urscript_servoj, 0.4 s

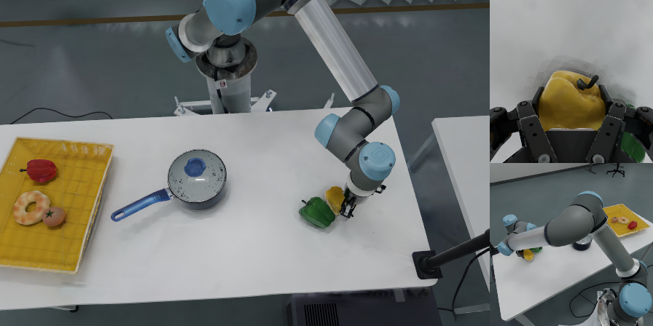R joints 158 -132 -78 -60 90 -21, 390 626 34, 0 1 -100, 100 -1 0, 67. Camera 833 543 1022, -39 -22 -89, -46 89 -2
servoj([2.7651, -2.3067, -1.3613, -1.0418, 1.5662, -0.3702])
rq_move(61)

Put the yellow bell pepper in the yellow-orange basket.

servoj([2.7645, -2.2843, -1.3366, -1.0968, 1.5655, -0.3706])
rq_move(177)
